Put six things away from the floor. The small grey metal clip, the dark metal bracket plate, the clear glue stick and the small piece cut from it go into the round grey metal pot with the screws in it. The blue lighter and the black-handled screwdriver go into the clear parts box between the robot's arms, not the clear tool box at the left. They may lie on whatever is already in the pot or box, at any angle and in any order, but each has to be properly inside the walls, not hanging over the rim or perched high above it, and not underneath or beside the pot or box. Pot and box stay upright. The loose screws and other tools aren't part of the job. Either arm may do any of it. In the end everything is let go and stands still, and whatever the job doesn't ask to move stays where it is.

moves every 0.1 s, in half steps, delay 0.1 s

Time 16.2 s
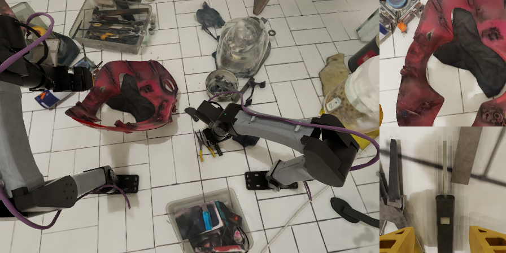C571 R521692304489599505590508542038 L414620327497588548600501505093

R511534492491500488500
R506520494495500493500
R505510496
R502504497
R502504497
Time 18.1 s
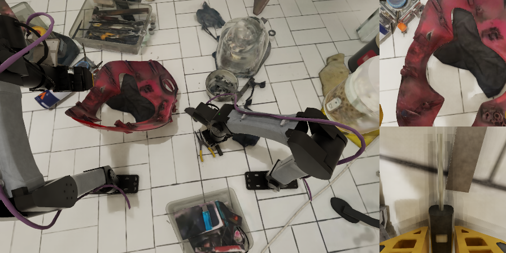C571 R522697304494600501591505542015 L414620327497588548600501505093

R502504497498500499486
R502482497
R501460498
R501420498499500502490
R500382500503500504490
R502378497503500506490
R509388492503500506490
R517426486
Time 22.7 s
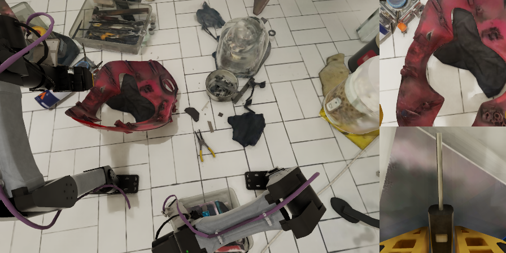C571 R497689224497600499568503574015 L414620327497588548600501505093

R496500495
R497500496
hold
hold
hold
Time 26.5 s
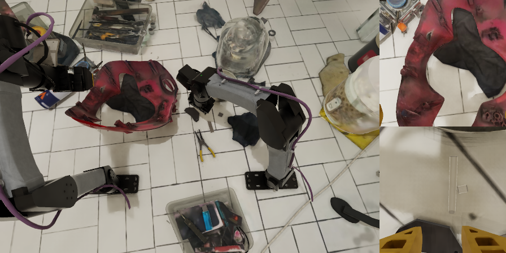C571 R513688343502597522584511446026 L414620327497588548600501505093

R505492519508502498500
R506492517508502498500
R506492517508502498500
R506492517508502498500
R507492516508502498500
R507492516506502497500
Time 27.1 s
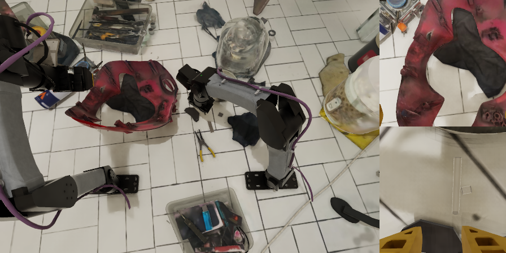C571 R513688344501597524583512446026 L414620327497588548600501505093

R509492517506504497500
R509492517506504497500
R507492516506502497500
R508492514506502497500
R508492514506502497500
R516508516505504491500
R523522515504506489500
R527536513502506485500
R527544508500506484500
R524538507499506486500
R520530509500504488500
R516516512503504490500
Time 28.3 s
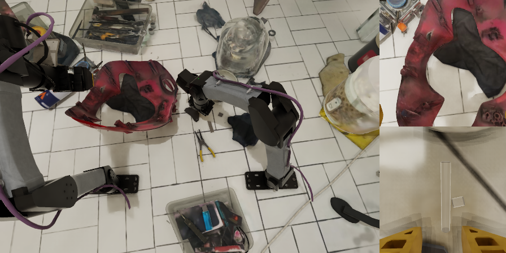C571 R515695343507598520583505445026 L414620327497588548600501505093

R514506512504502493500
R514502512506502494500
R514502512506502494500
R514502512506502494500
R514502512506502494500
R514502512506502494500
R513502514506502494500
R514502512506502494500
R514502512506502494500
R514502512506502494500
R514502512506502494500
R514502512506502494500
R514508515506502494500
R514514515503502495500
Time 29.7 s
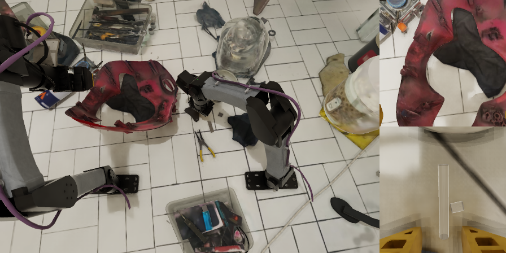C571 R516696343509597521583504444026 L414620327497588548600501505093

R512514511500502496473
R511514509499502497473
R510514506499502497491
R508514502497502498495
R508514502497502498495
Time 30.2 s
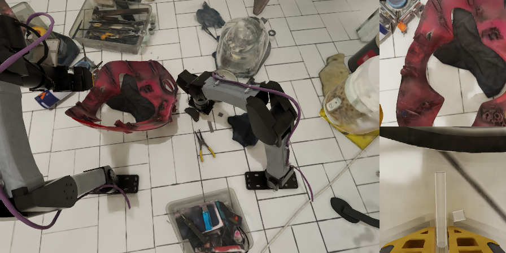C571 R517696345510597523583505444006 L414620327497588548600501505093

R508514502497500498495
R508488502
R508462502
R508414502500502500495
R505368503504502505495
R504360500506500506495
R508362493506500506495
R513396489
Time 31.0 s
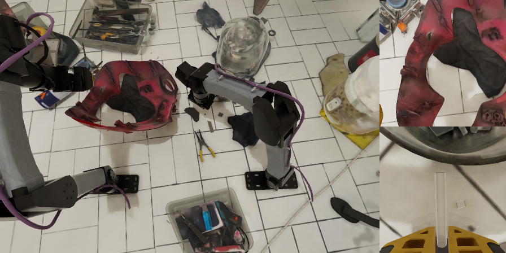C571 R516685347509597524582507444006 L414620327497588548600501505093

R514430487
R515490486495500497495
R510530490491500495495
R508528491491500495495
R505520496495500497495
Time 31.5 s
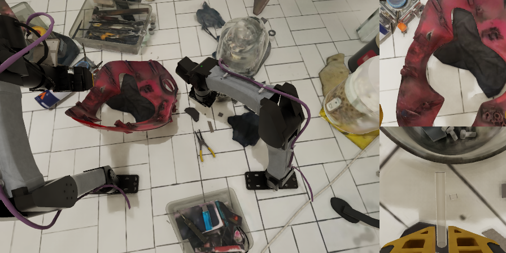C571 R517681345510597523582505443006 L414620327497588548600501505093

R500506500
R499496502
R499494502
R500494500
R500494500
R500494500
R500494500
R500494500
R500494500
R500494500
R500494500
R504466505
R507436508
R519414527498502503495
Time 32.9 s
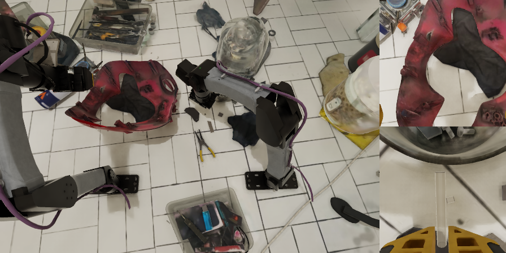C571 R518682346511597522582503443006 L414620327497588548600501505093

R532404536
R554430547491502500495
R567460552486500497495
R564506550482498495495
R558532544481496496495
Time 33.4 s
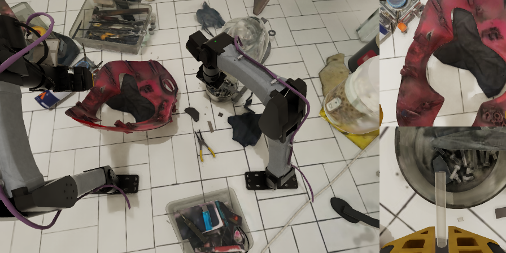C571 R528668362511596525577508437006 L414620327497588548600501505093

R537560528484492500495
R519576520489490503495
R499576511494490506495
R486574508498490508495
R479564509500492509495
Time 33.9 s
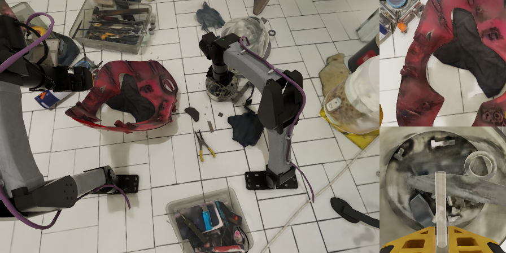C571 R536681365515597518577500437006 L414620327497588548600501505093

R481556510501494510495
R481536510501494510495
R483522506501494507495
R484510505501494507495
R486506501499494506495
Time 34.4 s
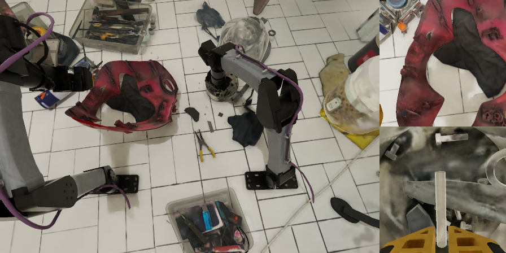C571 R535688366513597520578502437006 L414620327497588548600501505093

R488506498497494505495
R488506498497494505495
R489506496497496505495
R489506496497496505495
R489506496495496504495
R489506496495496504495
R489506496495496504495
R489504496497496505495
R489504496497496505495
R490504497497496505495
R490504497497496505495
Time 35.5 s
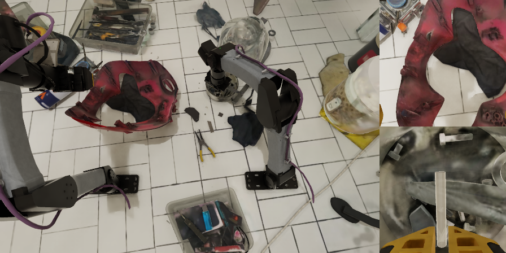C571 R534689366512597520578503438006 L414620327497588548600501505093

R490502497497496505495
R492502498498496503495
R492502498498496503495
R492502498498496503495
R492502498498496503495
R492502498498496503495
R492502498498496503495
R492502498
R494502499
R496502500
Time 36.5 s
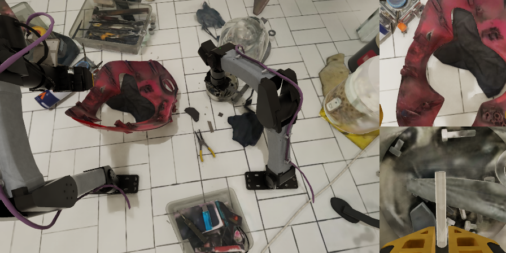C571 R534689366511598519579503439006 L414620327497588548600501505093

hold
hold
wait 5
R500500500500500500514
R500500500500500500512
R500500500500500500509
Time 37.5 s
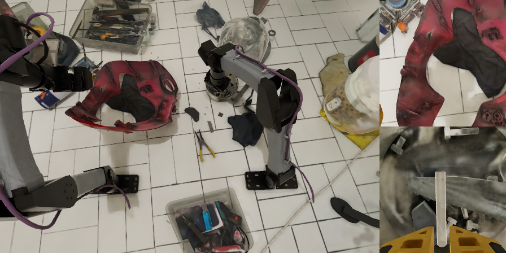C571 R533689366510598519579504439012 L414620327497588548600501505093

hold
hold
hold
R500470500
R500442500
R497406494500498500500
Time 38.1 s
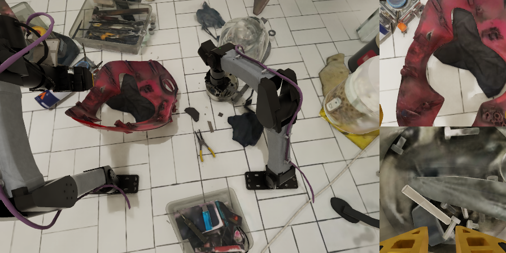C571 R533688366510598519579504439017 L414620327497588548600501505093

R494382483500494500500
R490392457498488499500
R482402435496482500500
R465424411499476502505
R452432402506472506505
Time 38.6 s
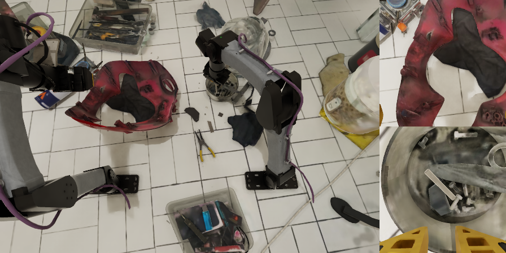C571 R529675365508598520582505443018 L414620327497588548600501505093

R456464407509472508505
R456492427513472510500
R464532459515476511500
R469556482518476513500
R475558500518484513500
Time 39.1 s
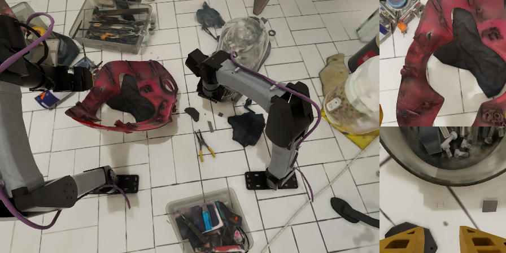C571 R522682345505598520592503461023 L414620327497588548600501505093

R476544514519488515500
R472506525521494516500
R474486522517496514500
R480474516514498512500
R486476508509498508500
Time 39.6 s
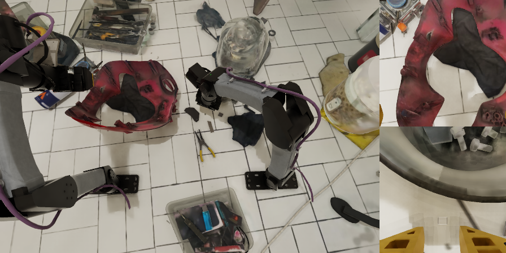C571 R520690347501597525593509464023 L414620327497588548600501505093

R491476504508498507500
R493476501506498506500
R494478499506498506500
R494478499506498506500
R496478500504498505500
R494476499506498506500
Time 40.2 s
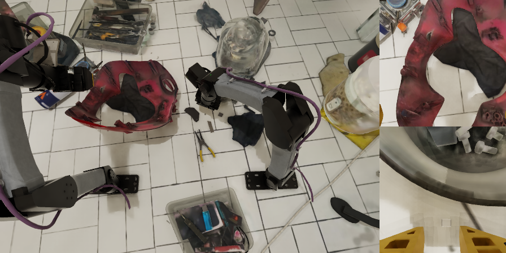C571 R519690347500597525593509465023 L414620327497588548600501505093

R493474501506498506500
R493474501506498506500
R495474502506498506500
R495474502506498506500
R495488497503500502500
R494502494500502500500
R496518491497502498500
R499532490494504494500
R500538488492504493500
R501534489492504493500
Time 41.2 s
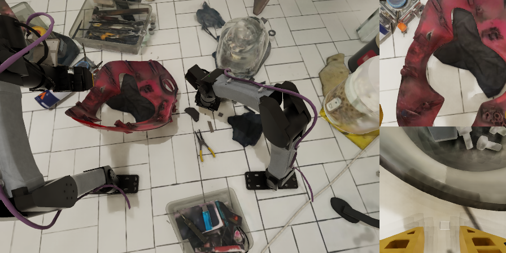C571 R520693346502597523594506465023 L414620327497588548600501505093

R499516493
R497506496
R497506496
R497506496
R497506496
R497506496
R497506496
R497506496
R497506496
R497506496
R497506496
R497506496
R497506496
R497508496
R497512496
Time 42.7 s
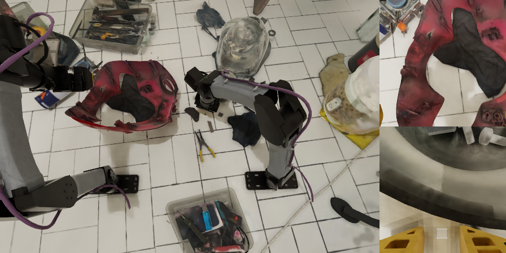C571 R520696345504598521593504465023 L414620327497588548600501505093

R497512496498502499477
R497510496498500499477
R503512495497500496492
R504510493497500498493
R504510493497500498493
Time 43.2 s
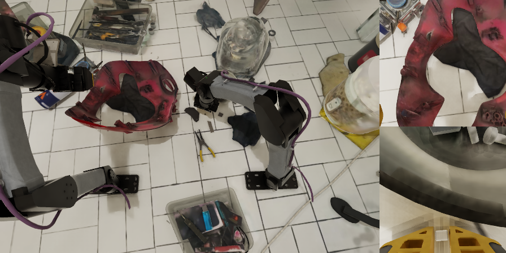C571 R519696346503598522593505464007 L414620327497588548600501505093

R504512493497500498493
R503486495
R503460495
R503414495500500500493
R502368497505500503493
R504362493506500506493
R506364490508500507493
R511398485506500506493
